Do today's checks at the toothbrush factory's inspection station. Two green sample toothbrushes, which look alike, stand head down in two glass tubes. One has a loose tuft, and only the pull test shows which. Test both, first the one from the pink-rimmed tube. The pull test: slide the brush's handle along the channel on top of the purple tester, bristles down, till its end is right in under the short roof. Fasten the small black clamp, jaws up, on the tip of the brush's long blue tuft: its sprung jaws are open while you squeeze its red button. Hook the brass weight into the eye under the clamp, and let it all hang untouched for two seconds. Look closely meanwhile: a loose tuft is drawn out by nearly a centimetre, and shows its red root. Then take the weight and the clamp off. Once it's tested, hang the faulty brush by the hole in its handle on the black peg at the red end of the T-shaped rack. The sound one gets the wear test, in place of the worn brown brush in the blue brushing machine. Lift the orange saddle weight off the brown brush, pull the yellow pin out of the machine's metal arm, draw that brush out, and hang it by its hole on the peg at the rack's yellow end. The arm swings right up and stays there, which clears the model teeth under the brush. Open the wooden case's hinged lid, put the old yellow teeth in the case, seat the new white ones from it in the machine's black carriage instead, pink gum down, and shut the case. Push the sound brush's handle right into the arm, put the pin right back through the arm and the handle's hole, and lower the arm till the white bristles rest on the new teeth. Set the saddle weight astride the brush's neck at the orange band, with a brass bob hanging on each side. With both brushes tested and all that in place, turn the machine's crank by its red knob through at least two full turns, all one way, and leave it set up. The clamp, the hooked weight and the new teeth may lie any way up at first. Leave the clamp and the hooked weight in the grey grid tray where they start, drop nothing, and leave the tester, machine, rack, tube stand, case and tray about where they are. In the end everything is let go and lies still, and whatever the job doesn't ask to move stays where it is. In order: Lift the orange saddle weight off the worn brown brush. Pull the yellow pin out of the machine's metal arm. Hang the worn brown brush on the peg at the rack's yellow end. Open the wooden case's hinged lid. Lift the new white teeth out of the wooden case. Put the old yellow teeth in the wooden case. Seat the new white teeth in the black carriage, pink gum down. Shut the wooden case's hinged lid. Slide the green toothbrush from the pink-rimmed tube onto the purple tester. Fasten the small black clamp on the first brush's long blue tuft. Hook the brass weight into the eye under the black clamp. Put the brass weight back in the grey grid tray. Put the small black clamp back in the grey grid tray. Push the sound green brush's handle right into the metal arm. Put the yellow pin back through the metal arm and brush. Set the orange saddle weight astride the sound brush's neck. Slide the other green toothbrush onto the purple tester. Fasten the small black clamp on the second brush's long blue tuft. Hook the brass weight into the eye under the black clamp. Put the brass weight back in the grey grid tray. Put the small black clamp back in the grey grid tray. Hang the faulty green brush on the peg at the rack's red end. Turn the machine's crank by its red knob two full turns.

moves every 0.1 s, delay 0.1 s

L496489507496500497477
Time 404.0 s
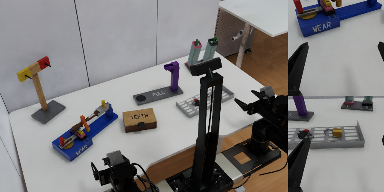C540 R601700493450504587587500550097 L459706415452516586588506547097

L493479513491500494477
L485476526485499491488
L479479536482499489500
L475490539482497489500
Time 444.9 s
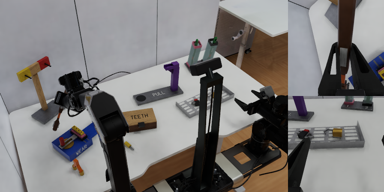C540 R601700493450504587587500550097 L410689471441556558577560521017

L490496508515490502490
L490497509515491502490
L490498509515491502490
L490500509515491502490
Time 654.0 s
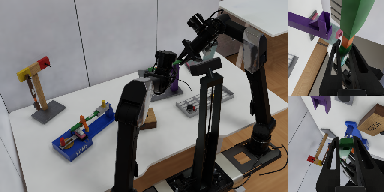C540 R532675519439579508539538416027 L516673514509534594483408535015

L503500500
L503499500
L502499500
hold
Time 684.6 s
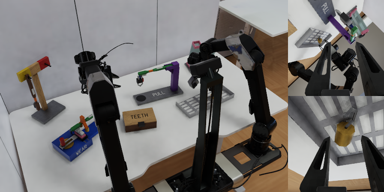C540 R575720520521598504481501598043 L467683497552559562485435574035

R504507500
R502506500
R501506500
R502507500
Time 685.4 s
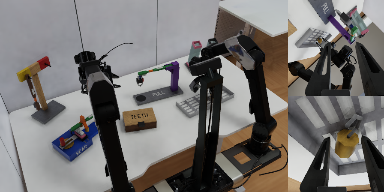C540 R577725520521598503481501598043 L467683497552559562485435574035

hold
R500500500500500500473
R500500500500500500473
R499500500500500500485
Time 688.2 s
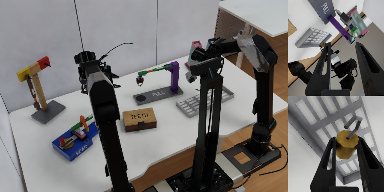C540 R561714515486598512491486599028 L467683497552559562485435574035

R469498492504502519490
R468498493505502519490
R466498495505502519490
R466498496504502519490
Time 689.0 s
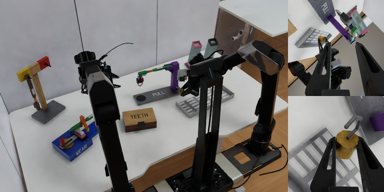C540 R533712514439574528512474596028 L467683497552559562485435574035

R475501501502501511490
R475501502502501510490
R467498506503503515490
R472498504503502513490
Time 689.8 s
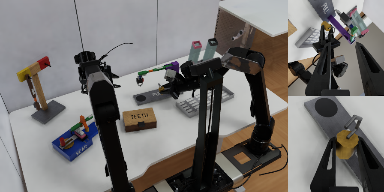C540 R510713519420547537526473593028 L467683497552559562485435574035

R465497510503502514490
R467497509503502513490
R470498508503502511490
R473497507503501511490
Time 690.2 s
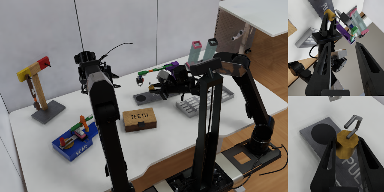C540 R499712523415532541534474590028 L467683497552559562485435574035

R476496506502501510490
R481497506501501508490
R484495504502500507490
R487494502502500506490
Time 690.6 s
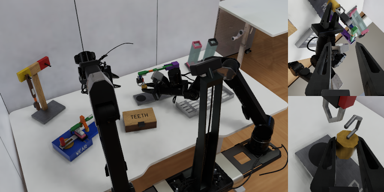C540 R491712526413523543538475589028 L467683497552559562485435574035

R489495501501501506490
R489495500501501505490
R490495500501500505490
R490495500501500505490
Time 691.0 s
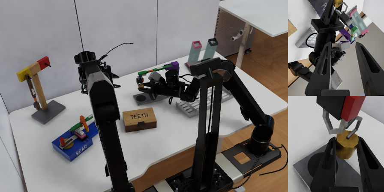C540 R488713527412519544540476589028 L467683497552559562485435574035

R491495500501500505490
R493495499501500504490
R496495499501500503490
R497494499
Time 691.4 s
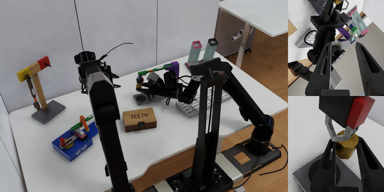C540 R486713527412515545541476588028 L467683497552559562485435574035

R498494499
R498494499
R498494499
R498494499
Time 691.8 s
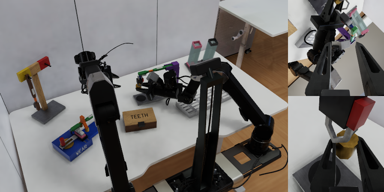C540 R485712527412515545541476588028 L467683497552559562485435574035

R499496499
R500497499
hold
hold
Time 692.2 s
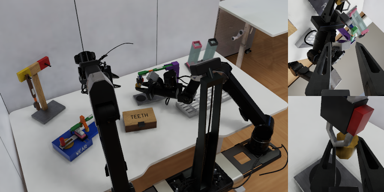C540 R485711527412514545541477588028 L467683497552559562485435574035

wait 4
R502500496499498499490
R504499492498497499490
R505500491497498499490
R504502491497499498490
R503505491496500497490
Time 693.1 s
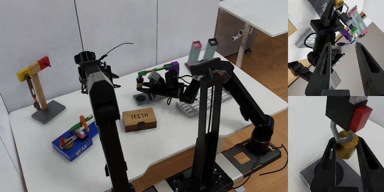C540 R487711524411515543540479589028 L467683497552559562485435574035

R503505491496500498490
R502503495
R502504496498500498490
R502504495497500498490
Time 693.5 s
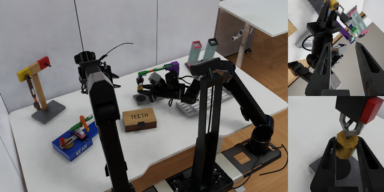C540 R488712522411519542539482590028 L467683497552559562485435574035

R502506496497499498490
R501508498
R501509500
R500507500
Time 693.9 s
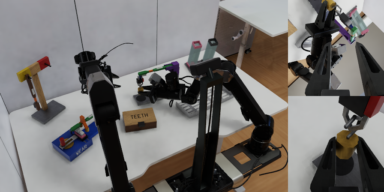C540 R488714520412521542539484591028 L467683497552559562485435574035

R500504500
R500502501
R500502501
hold
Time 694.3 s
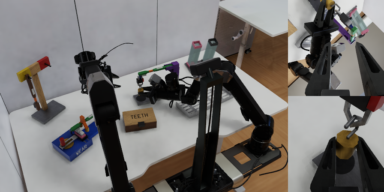C540 R488714520411521541538484591028 L467683497552559562485435574035

hold
hold
hold
hold
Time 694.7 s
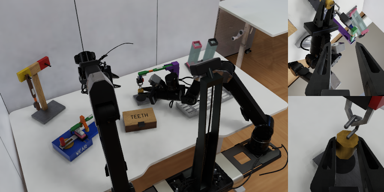C540 R488715520411522541538484591028 L467683497552559562485435574035

hold
R500500500500500500522
R500500500500500500522
R500501500500500500515
R500502499
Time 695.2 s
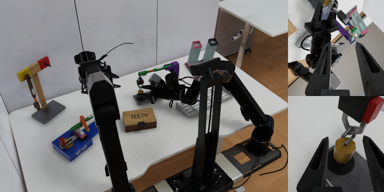C540 R488714521411521541538484591049 L467683497552559562485435574035

R500503499
R501502499
R500502500
R500501500
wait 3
R507497497
R513495494
R514494494
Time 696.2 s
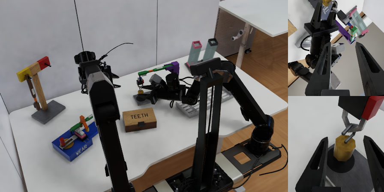C540 R490714520411521541538484591049 L467683497552559562485435574035

R508495496
R507498497
R507498496
R508498496
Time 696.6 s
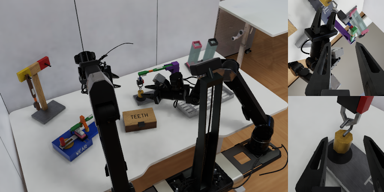C540 R493713518411521541538484591049 L467683497552559562485435574035

R507497496
R507498496
R507498496
R506499496
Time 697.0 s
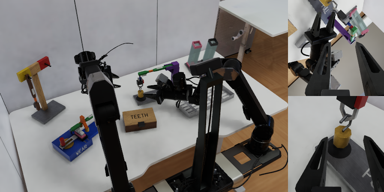C540 R496712517411521541538484591049 L467683497552559562485435574035

R503499497
R501499498
hold
hold
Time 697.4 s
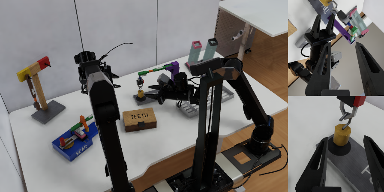C540 R497711517411521541538484591049 L467683497552559562485435574035

hold
hold
hold
hold
hold
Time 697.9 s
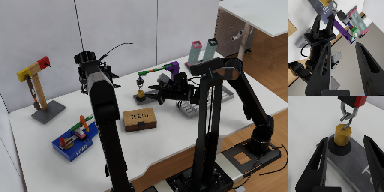C540 R497711516411521541538484591049 L467683497552559562485435574035

hold
hold
hold
hold
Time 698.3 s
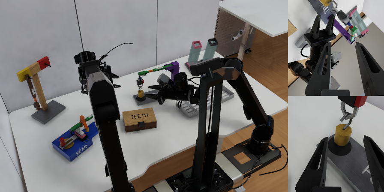C540 R497711516411521541538484591049 L467683497552559562485435574035

hold
hold
hold
hold
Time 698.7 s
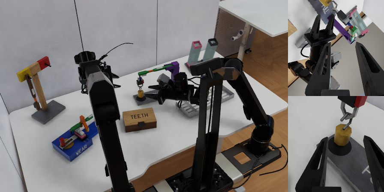C540 R497711516411521541538484591049 L467683497552559562485435574035

hold
hold
hold
hold
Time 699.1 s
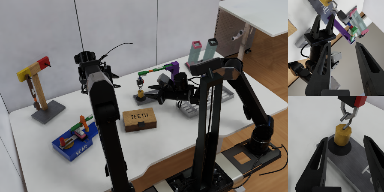C540 R497711516411521541538484591049 L467683497552559562485435574035

hold
hold
hold
hold
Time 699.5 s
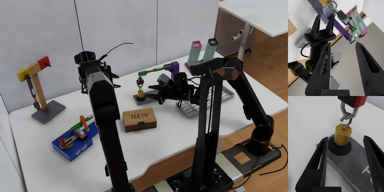C540 R497711516411521541538484591049 L467683497552559562485435574035

R495508503496501502500
R490515506492502504500
R492514506495501502500
R493513505495501501500
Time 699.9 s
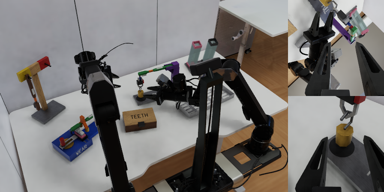C540 R495716517411522541540491591049 L467683497552559562485435574035

R492509506494501503500
R492508506495501503500
R493508506497500501500
R493503505
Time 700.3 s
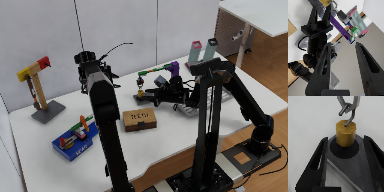C540 R492718519411521540541499591049 L467683497552559562485435574035

R493501506
R493502505
R493502505
R493501505
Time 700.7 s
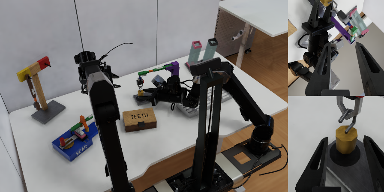C540 R489718520411520540541499591049 L467683497552559562485435574035

R496501504
R499501503
R500502502
R500502502
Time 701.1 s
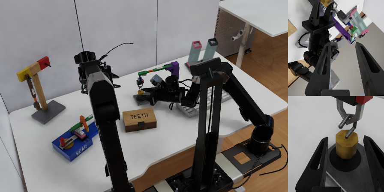C540 R488717521411520540541499591049 L467683497552559562485435574035

R500502502
R500502502499501500471
R500501502499501500471
R500500501500500500483
R500500500500500500494
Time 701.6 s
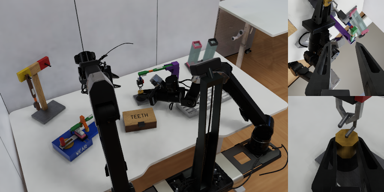C540 R488718521411521540541500591026 L467683497552559562485435574035

R500500501500500500494
R500500501500500500494
R500500501500500500504
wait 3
R500496499500504501500
R499491498500507501500
R498489495500508502500
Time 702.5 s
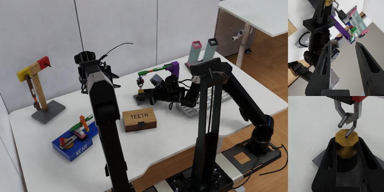C540 R489718522413521545546500589026 L467683497552559562485435574035

R497488495501508502500
R497490496501504502490
R497490496
R498491498
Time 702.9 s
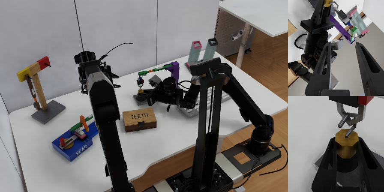C540 R488717521417521551552500585026 L467683497552559562485435574035

R498492498
R498492498
R498493501503503503490
R498495505505506503490
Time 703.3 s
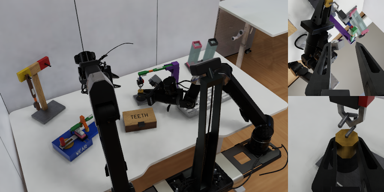C540 R488716522418519553554500584026 L467683497552559562485435574035

R498498507505506502490
R499500508505504500490
R499499505503502500490
R498497505503501501490
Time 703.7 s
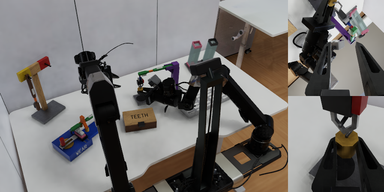C540 R488715524421516559559496581026 L467683497552559562485435574035

R498497507504500501490
R499498507503500501490
R500499508
R499500507
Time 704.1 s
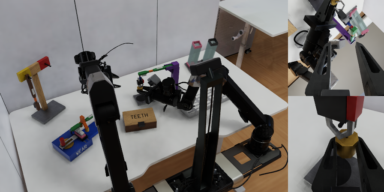C540 R487715526421513560560494580026 L467683497552559562485435574035

R499500509
R499501507
R500500504
hold
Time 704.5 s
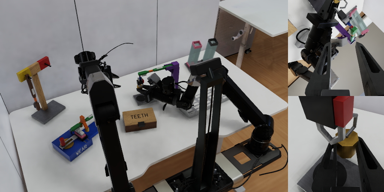C540 R487715528421513560560494580026 L467683497552559562485435574035

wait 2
R510503501501499499490
R520505502500499498490
R528504499497499492490
R531500495496497487490
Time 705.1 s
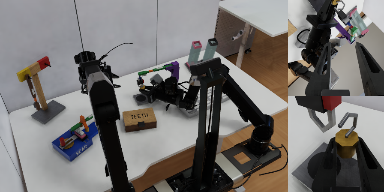C540 R493718528421519558558492581026 L467683497552559562485435574035

R533493491495496484490
R535492491494496483490
R534492491494496484490
R534492492495496484490
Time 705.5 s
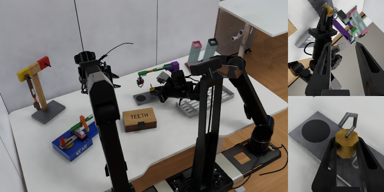C540 R506717524424542550549486586026 L467683497552559562485435574035

R535494492494496483490
R535494493494496483490
R534492495494496484490
R533493495494496484490
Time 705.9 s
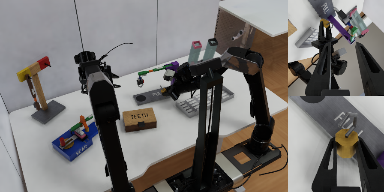C540 R520717520435565540539483590026 L467683497552559562485435574035

R534495497495496484490
R534496497494496483490
R534497498494496483490
R533497498494496483490
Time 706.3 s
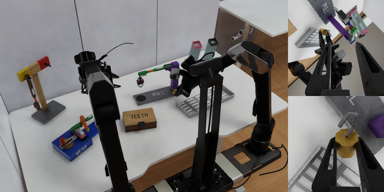C540 R534716518451582530528482594026 L467683497552559562485435574035

R534499498494496483490
R535500498493496482490
R535500498493497482490
R535500498494497482490
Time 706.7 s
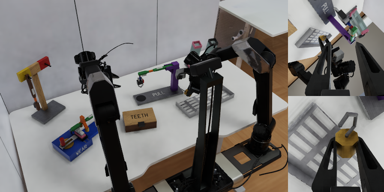C540 R548716516472594519517486597026 L467683497552559562485435574035

R535501498494496482490
R535501498493496482490
R536501500493496482490
R537502501493496481490
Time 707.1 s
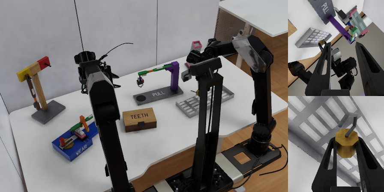C540 R562716516495599510507491599026 L467683497552559562485435574035

R535505505494497482490
R530506508494497485490
R524505508495498489490
R517509506497499492490
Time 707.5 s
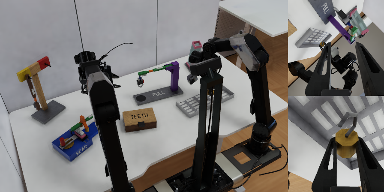C540 R573718518515599503501497600026 L467683497552559562485435574035

R513511504498500494490
R511512502498500495490
R509511501498499495490
R506507500498499497490
